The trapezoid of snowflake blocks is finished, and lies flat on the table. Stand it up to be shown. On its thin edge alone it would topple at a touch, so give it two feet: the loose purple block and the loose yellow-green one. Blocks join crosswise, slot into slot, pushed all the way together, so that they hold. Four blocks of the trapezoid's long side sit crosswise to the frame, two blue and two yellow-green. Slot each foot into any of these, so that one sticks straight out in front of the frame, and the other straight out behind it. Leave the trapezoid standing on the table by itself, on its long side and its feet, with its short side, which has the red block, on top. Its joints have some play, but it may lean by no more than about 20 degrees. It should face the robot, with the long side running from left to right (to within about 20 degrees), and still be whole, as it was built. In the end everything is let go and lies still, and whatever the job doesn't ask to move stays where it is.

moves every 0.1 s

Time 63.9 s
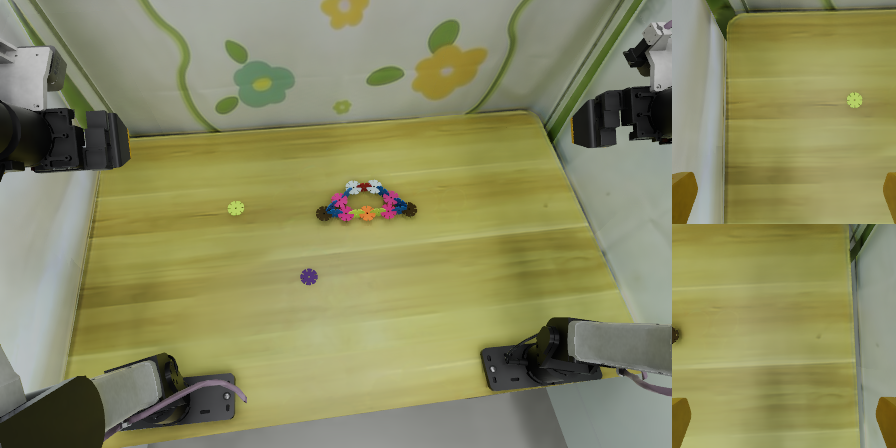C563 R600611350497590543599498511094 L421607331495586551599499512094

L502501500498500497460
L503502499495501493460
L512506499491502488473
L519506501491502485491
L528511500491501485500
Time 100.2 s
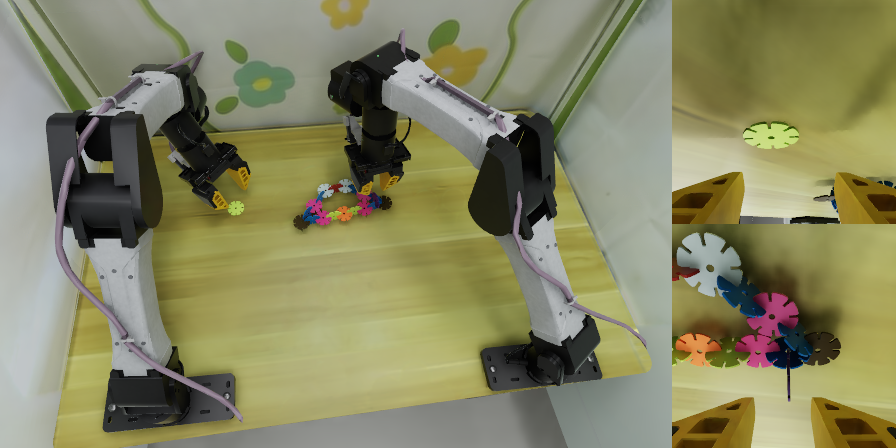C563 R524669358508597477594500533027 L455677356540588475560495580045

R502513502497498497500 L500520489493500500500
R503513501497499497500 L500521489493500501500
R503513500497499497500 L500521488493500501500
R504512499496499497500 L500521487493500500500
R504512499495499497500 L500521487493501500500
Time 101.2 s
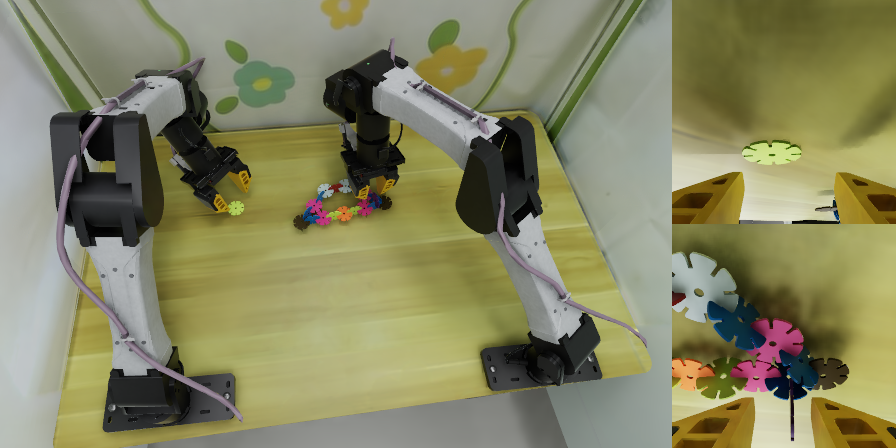C563 R523674358510596474594499534027 L455680355540588474560496580045

R504504500 L500514490494501501500
R504504499 L500509493496500501500
R502503499 L500503497
R502501499
hold
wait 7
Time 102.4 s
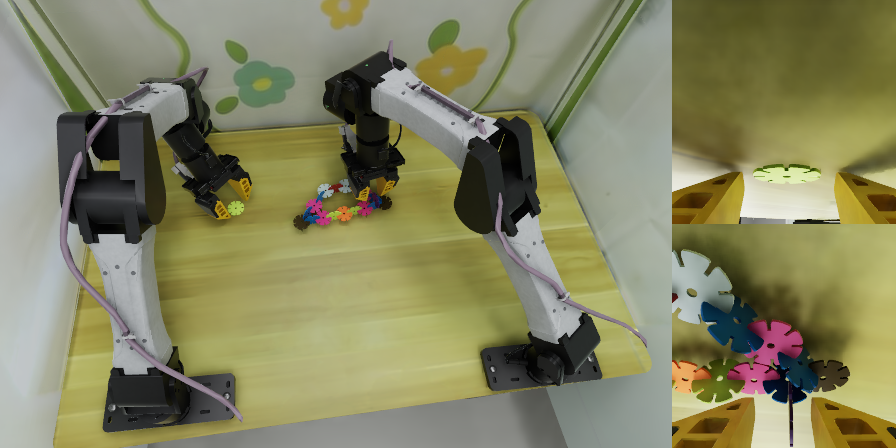C563 R523675358511595472594499535027 L455683353540587471560500580045

hold
hold
hold
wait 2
L499500500500500500495
L499500500500500500495
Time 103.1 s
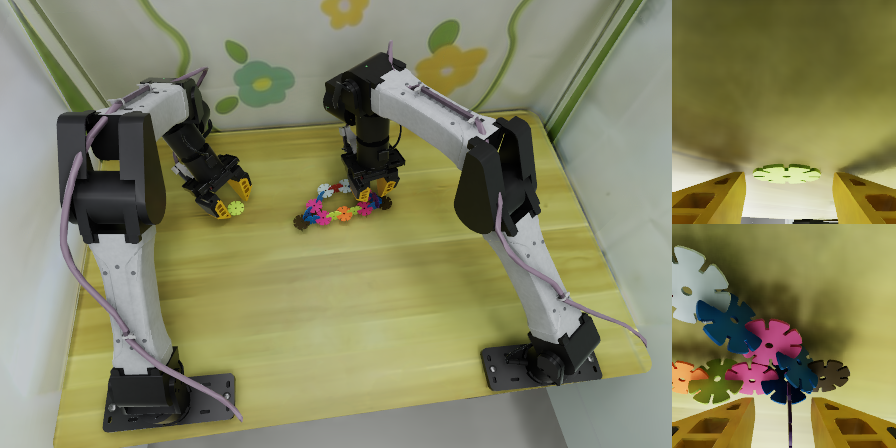C563 R524675358512595472594499535027 L455683353540587471560500580042

L500500501501500500494
L500500501501501500494
L500500499500501500494
L499500500500500500494
L499500500500501500494
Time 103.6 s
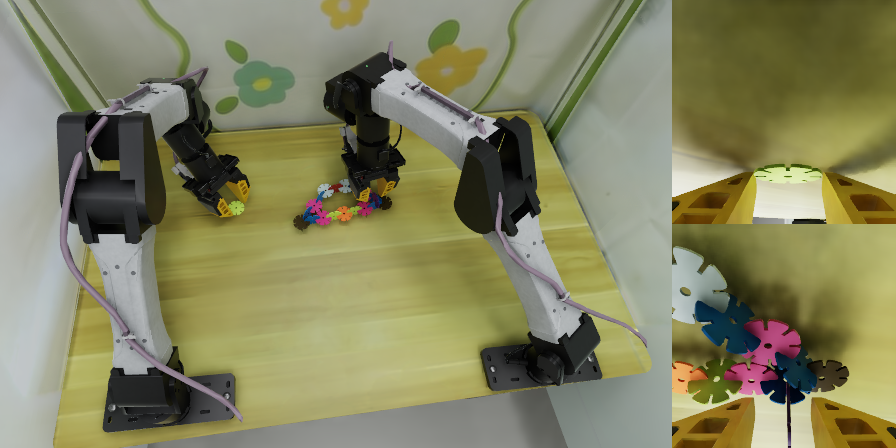C563 R524675358512595472594499534027 L456683353540587470560500580032

L499500500500501500494
L500500501501501500494
L500500501501501500495
L499500500500501500507
hold
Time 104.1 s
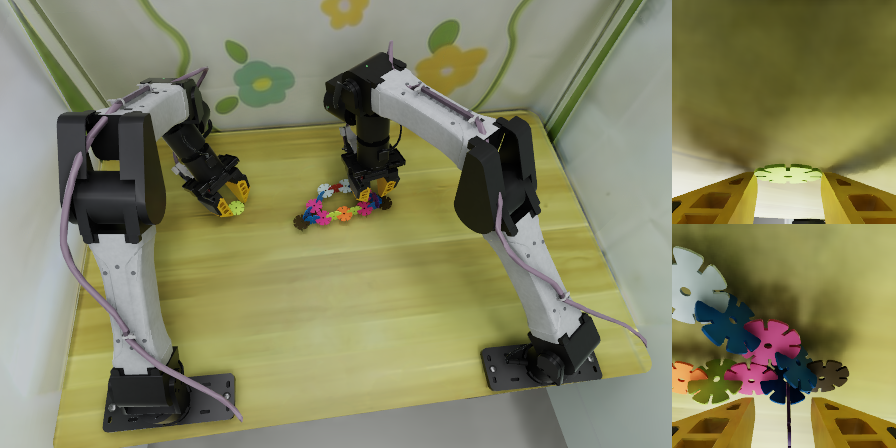C563 R524675358512595472594499534027 L456683353540587470560500580031

hold
hold
hold
R500499500500500500492
R500499500500500500492
R499499501500500501486
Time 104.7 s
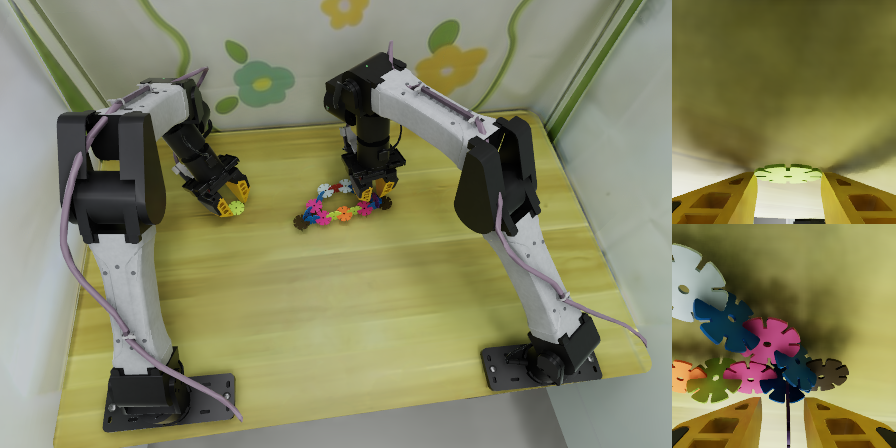C563 R524675357512595472594498534017 L456683353540587470560499580031

R499499501500500501487
R499500501501500501490
R499500501501500500494
hold
hold
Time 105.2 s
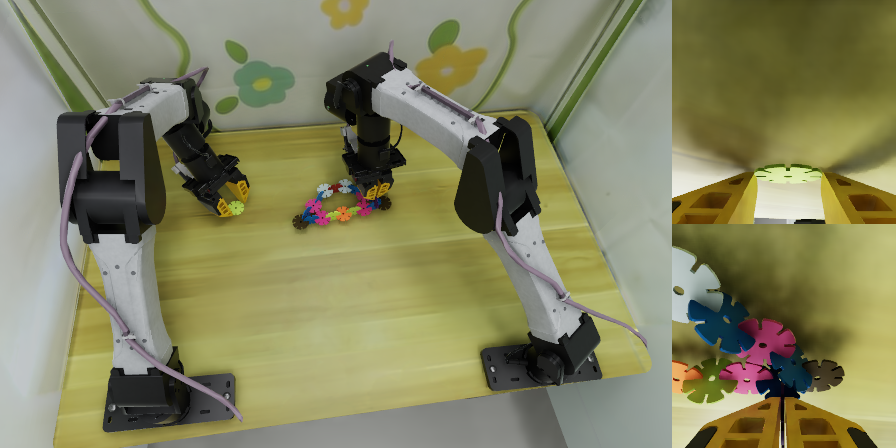C563 R524675358512595472594498534001 L455683353540587470560500580031

hold
hold
R499494500503499502500 L502494501
R499488500506498504500 L503487502
R500483499512497507500 L507481503502499498500
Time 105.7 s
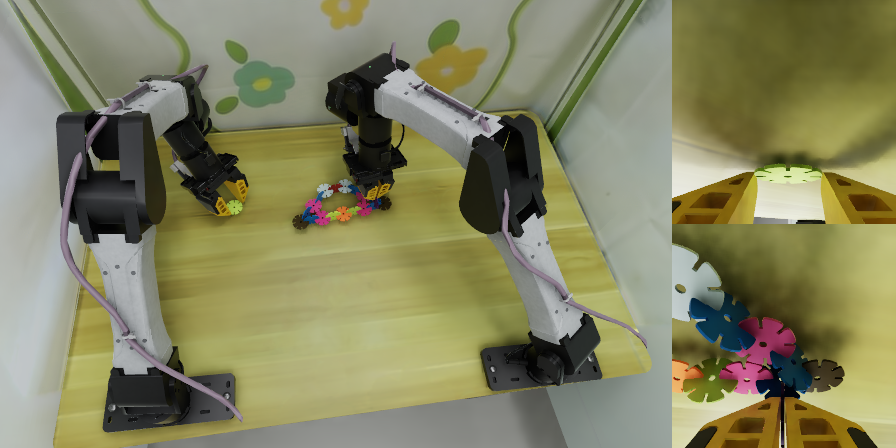C563 R524675358510596474594500534001 L455682353538587470561501579031

R500479499517496510500 L510478505505499496500
R501475498520495511500 L512476504508499493500
R502472496521495511500 L515472505511499490500
R502473495521495511500 L519467506514499488500
R501474494521494511500 L521465505515499486500
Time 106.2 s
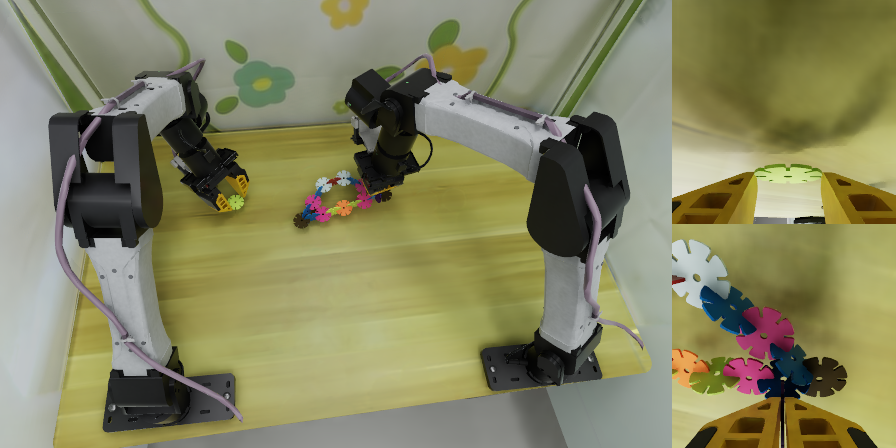C563 R524669358492600502592507538001 L456678354541588476561493579031

R502476493520494511500 L523466504514500485500
R502477493520494512500 L525467503513500484500
R502478493519494512500 L527468503513500484500
R501478492519494512500 L528467502513501484500
R501479492519494513500 L530466502513501484500
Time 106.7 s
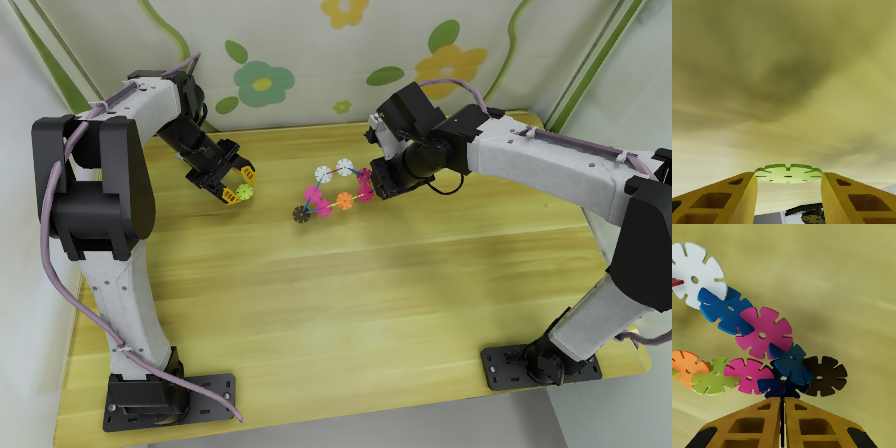C563 R525662357472592528588513546001 L461673357551585488559475577031

R501479492518494514500 L531466502514501484500
R501480491517494514500 L531466502514501484500
R500481492517494515500 L531466500512501484500
R500483491516494516500 L531466500512501484500
R499484490515494516500 L531466500512501483500
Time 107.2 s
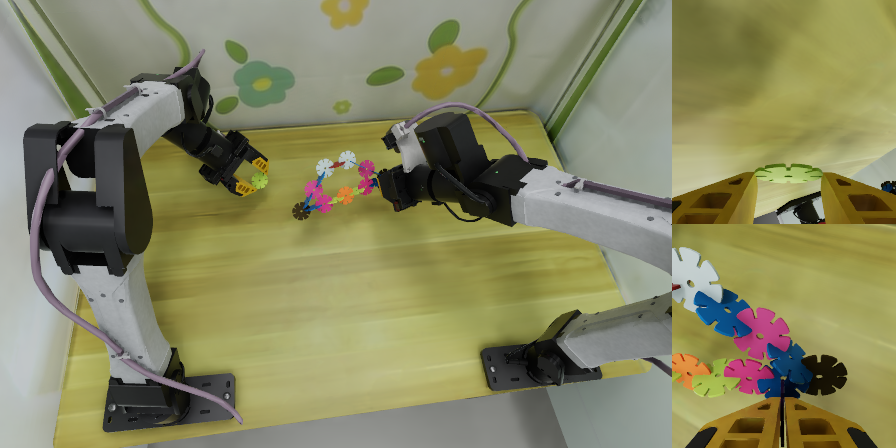C563 R525656355451573548582518555001 L469668361561580501557456569031

R500485491514494516500 L532466499511500483500
R501486492513494517500 L532466498510500483500
R501488493513494518500 L532466496510501483500
R501489492513493518500 L531467495510501483500
R500491491512493518500 L531467495509501484500
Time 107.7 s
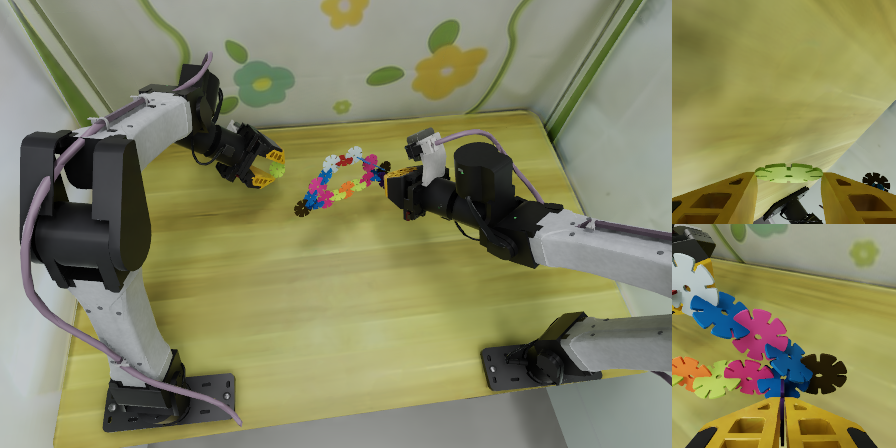C563 R526650354433544559573525564001 L478663364570570513551439560031

R499492491511493517500 L531467494509502484500
R499495492506491513500 L531468493509502484500
R498501493501489507500 L529469492508502483500
R497505494498490503500 L528469491507503483500
R496501494499492503500 L528470490507503484500
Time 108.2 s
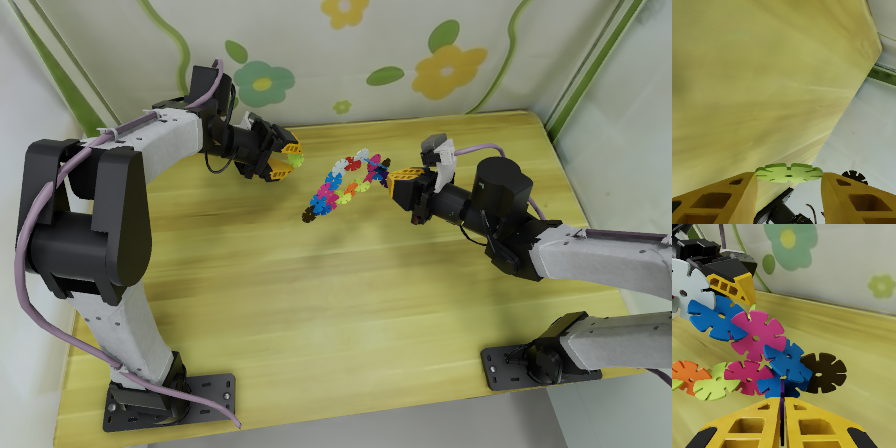C563 R527648353423529557564528572001 L487659367578559523543424549031

R496500495499495502500 L528471489508504484500
R497501497499497501500 L527471487508504484500
R498502498 L525472486507504484500
R498502498 L524474485506504485500
R499501499 L523475484506505486500
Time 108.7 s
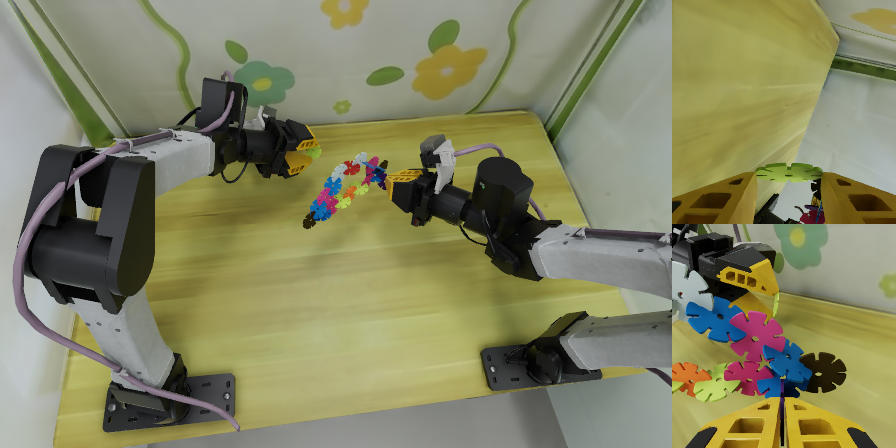C563 R526648352421528554561529574001 L495656370585544531532412536031

L523476484506505486500
L521477483506506486500
L520480482505506486500
L518484482505506487500
L517490481503506488500
